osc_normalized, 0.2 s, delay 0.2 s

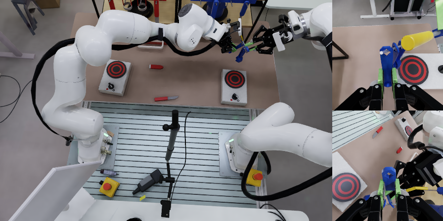R 347 -339 280, -13 84 -53, 58 50 64, 21. L 408 -301 188, -2 -76 -65, -100 2 0, 16. Camera -303 9 1130, 36 1 -93, 4 -100 1

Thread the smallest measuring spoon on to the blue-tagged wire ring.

[0.000, 0.000, 0.000, 0.000, 0.000, 0.000, 1.00, 0.000, 0.000, 0.000, 0.000, 0.000, 0.000, 0.28]
